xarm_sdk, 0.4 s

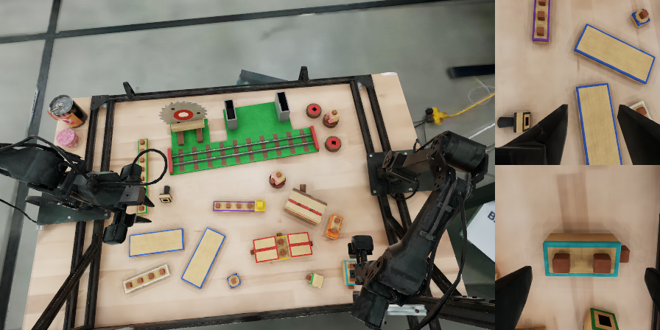R -278 -285 64, 1 0 -100, -99 11 -1, 79. L -93 227 188, -19 -49 -85, -98 12 15, 36. Camera -261 -15 890, 36 -2 -93, -9 -100 -2
right.set_servo_cartesian([-278.3, -285.1, 63.6, -179.6, -0.2, -96.2])
right.set_gripper_position(841)
left.set_servo_cartesian([-93.4, 227.4, 188.3, 169.9, -30.1, -91.7])
left.set_gripper_position(381)

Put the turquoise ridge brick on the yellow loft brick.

right.set_servo_cartesian([-279.3, -284.5, 20.2, -179.9, -0.4, -95.7])
right.set_gripper_position(807)
left.set_servo_cartesian([-93.3, 227.2, 188.5, 169.9, -30.1, -91.7])
